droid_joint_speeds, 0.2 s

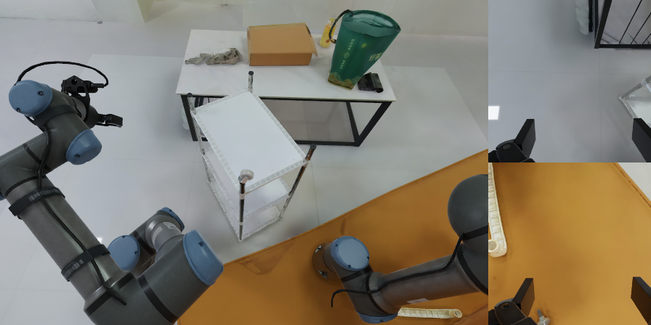R joints -160 -110 -81 -108 103 -159, 99 -875 203, 5 51 -86, 100 -9 0, 88. L joints -46 -53 -110 -84 71 40, 375 441 418, 50 2 -87, 0 -100 -3, 88. Camera -158 -2 1060, 51 -2 -86, -1 -100 2

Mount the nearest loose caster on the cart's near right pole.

[-0.12, -0.56, 0.41, -0.02, -0.42, -0.71, 0.00, 0.00, 0.00, 0.00, 0.00, 0.00, 0.00, 0.00]
